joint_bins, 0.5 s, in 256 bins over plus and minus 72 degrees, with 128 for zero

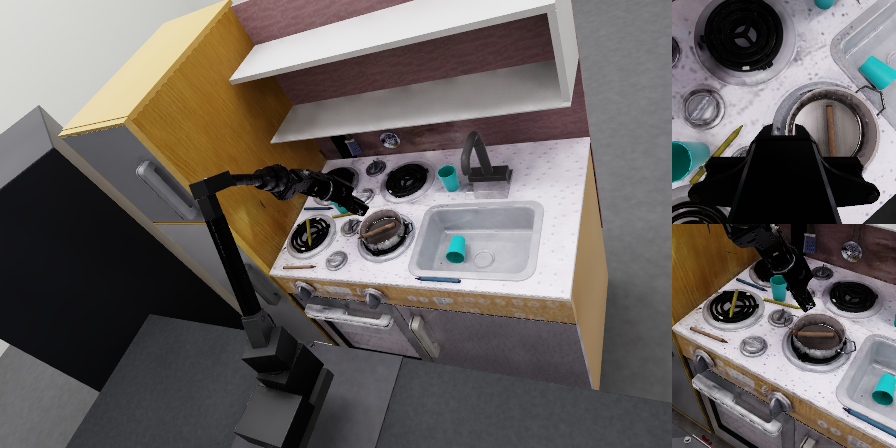R joints 15 30 12 -35 36 80, 394 47 68, 32 -29 -90, -63 -78 2, 19. Camera -199 -510 749, 52 57 -64, 36 -82 -44

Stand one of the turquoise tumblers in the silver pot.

133 157 59 185 182 75 255
